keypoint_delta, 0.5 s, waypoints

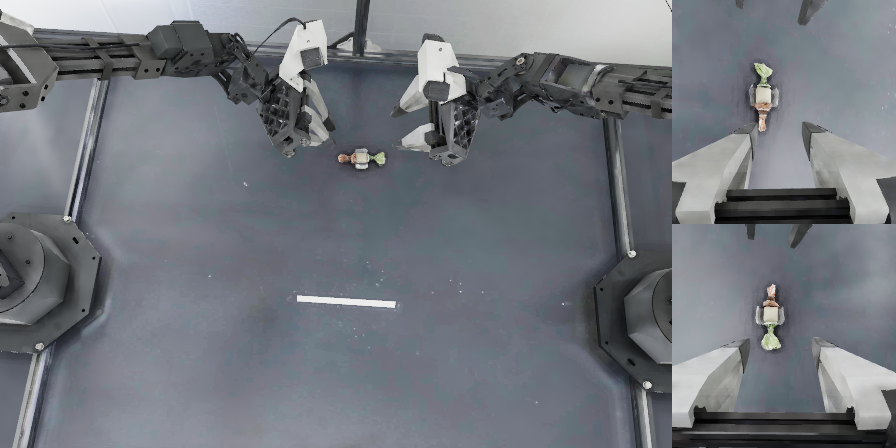R 105 772 408, -71 71 1, -1 -1 100, 47. L -5 780 400, 70 68 -22, 3 -33 -94, 33. Camera 858, 1 95 32, 100 -1 0

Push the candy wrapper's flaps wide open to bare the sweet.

done
